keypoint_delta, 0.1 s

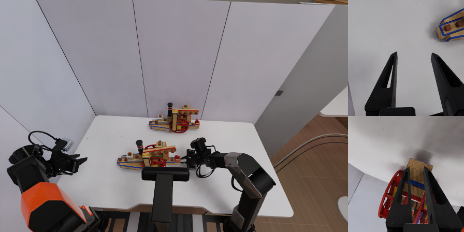R 73 769 390, -58 76 31, -1 36 -93, 15. L -394 609 316, 21 70 68, 96 0 -29, 40. Camera 808, 3 72 70, 100 -4 0

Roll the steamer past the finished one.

R465502501498498501499501493 L500500500505500499496500502
